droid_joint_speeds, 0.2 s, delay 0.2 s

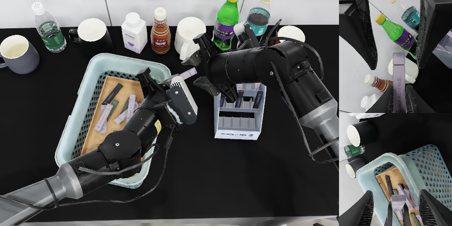R joints 26 88 -90 18 60 70, 345 -75 274, 42 50 -76, -60 -48 -65, 45. L joints -61 89 -69 75 30 -36, 329 -36 259, 81 -46 -38, -57 -45 -68, 12. Camera -5 4 856, 40 -3 -91, -6 -100 1

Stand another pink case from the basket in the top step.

[0.00, 0.00, 0.00, 0.00, 0.00, 0.00, 0.55, 0.00, 0.00, 0.00, 0.00, 0.00, 0.00, 0.93]
